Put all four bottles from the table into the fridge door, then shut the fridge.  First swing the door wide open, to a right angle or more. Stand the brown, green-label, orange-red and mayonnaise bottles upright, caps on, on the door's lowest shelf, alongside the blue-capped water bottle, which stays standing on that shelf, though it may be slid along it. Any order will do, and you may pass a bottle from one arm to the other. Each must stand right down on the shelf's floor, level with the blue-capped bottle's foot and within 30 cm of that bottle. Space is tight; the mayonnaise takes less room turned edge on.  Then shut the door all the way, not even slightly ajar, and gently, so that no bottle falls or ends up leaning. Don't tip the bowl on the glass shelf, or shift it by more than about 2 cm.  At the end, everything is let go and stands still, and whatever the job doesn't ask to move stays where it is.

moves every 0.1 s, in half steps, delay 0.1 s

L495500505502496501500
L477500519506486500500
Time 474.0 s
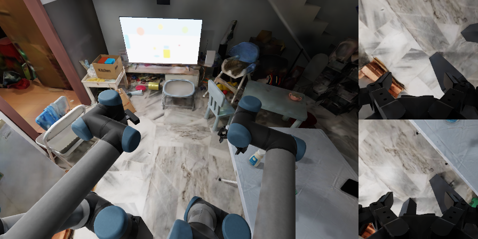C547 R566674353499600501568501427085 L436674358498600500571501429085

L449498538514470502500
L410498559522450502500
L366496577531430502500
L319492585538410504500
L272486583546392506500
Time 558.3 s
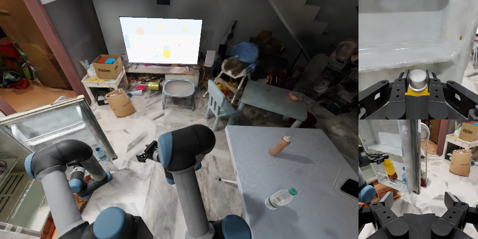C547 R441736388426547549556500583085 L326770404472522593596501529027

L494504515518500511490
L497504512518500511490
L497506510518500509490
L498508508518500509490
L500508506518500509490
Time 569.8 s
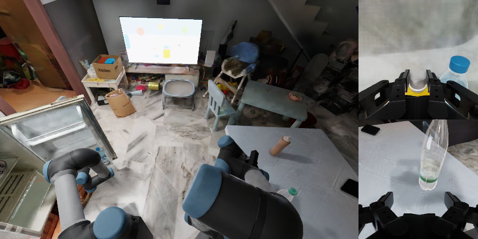C547 R613710325568559456448497415085 L317805424474535590596498528027

R530480450495520486500
R515490475498510493500
R507496489
R503498497
hold
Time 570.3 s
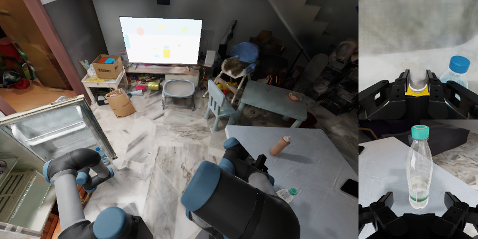C547 R618707316567552447438500422085 L317805424474535590596498528027

hold
hold
hold
R505504495 L501500498498500499522
R511510490 L501500498498500499522
R518514486 L501500498500500500522
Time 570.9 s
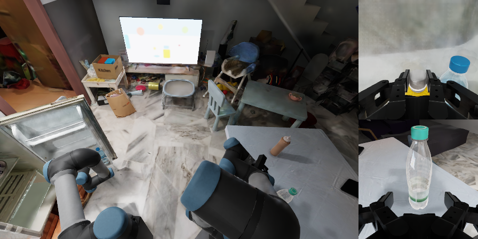C547 R618707316567552446437500422085 L317805424474535590596498528027

R521520483 L501500498500500500522
R523522481 L500500500500500500519
R524522479
R524522477 L502494492
R524522477 L504490485
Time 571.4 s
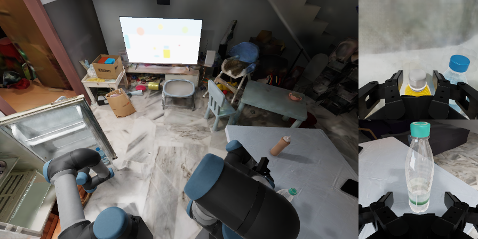C547 R621709314567552447438500422085 L317805424474535590596498528049

R524522477 L506486477
R524522477 L507480473
R524522477 L506476469
R524522477 L504474468
R524524479 L504474468
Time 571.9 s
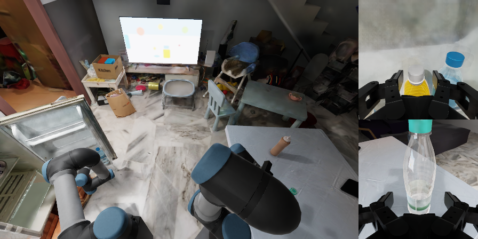C547 R625712311567552447438500422085 L319805420474536590596498528049

R524524479 L504474468
R524524479 L505476466
R524524479 L505476466
R524522477 L505480466
R524522477 L505482466
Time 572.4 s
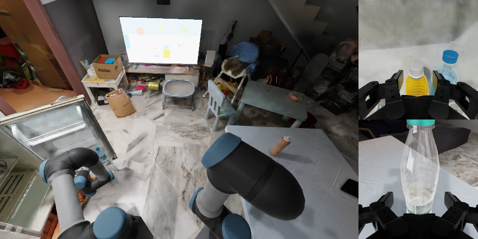C547 R629715308567551446437500422085 L320803415474536590596498528049

R524522479 L505484466
R524522479 L505486464
R517518484500500500460 L503488464
R511514488500500500460 L503488464
R506508493500500500460 L503488464
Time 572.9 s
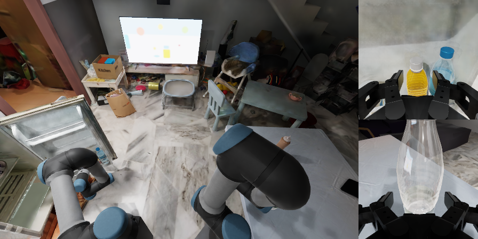C547 R632718305567551446437500422085 L322802410474536590596498528049

R503506497 L505488464
R501504498499500502460 L505488464
R501504498499500502460 L505490464
R498504499499500502460 L505490464
R498504499499500502460 L505490464
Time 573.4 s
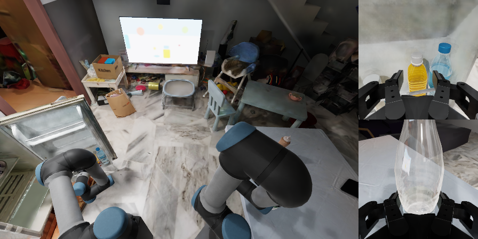C547 R633718304567551446437500422056 L323802404474536590596498528049

R498494499499500502460 L505490464
R498486499 L505490464
R498476499 L505492464
R500470500 L506492462
R499464502 L506492462
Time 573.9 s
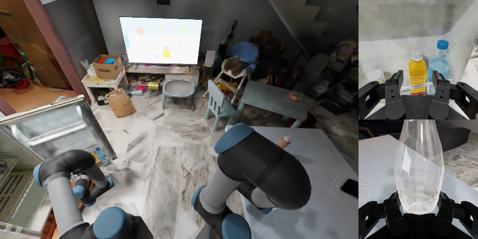C547 R633717304567552446437499422056 L325802399474536590596498528049

R501462502 L508494463
R501462502 L508492463501500502519
R501460502 L508490463499500502519
R501460502 L507486465499500502519
R501460502 L507482465500500500519
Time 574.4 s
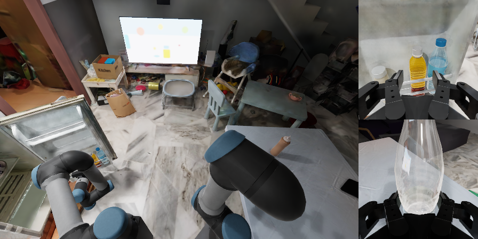C547 R633712304566552446437499422056 L326801393474536590596498528054

R501460502 L504474468502500501509
R501460502 L503468472
R501460502 L502464476
R501458502 L502462478
R501458502 L502460478
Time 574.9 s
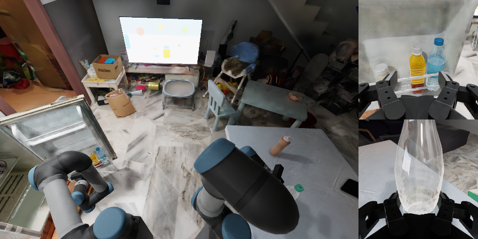C547 R633707304566552446437499422056 L328799389475536590596498528068

R501458502 L502460478
R501466502 L500468484
R501472502 L497474489
R501480502 L495482495
R501484502 L495486497
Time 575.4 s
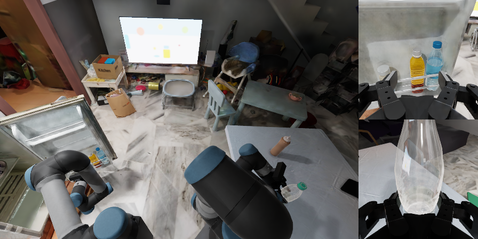C547 R633702304566552446437499422056 L329795386475536590596498528068

R501486502 L494488498
R499486502 L496490501
R499488502 L496492501
R499488502 L496494501
R501488502 L498496501
